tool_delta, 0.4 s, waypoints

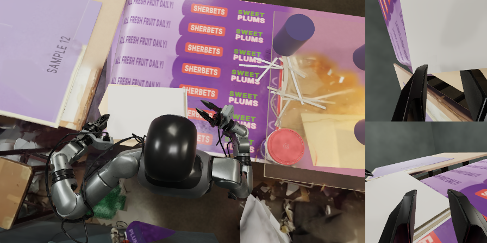R 83 839 219, -82 -17 55, 52 21 83, 30. L -261 865 175, 45 54 72, -31 84 -44, 30. Camera 928, 2 98 19, 100 -2 0

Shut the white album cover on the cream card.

R500500500500500500501 L486519497495498496501
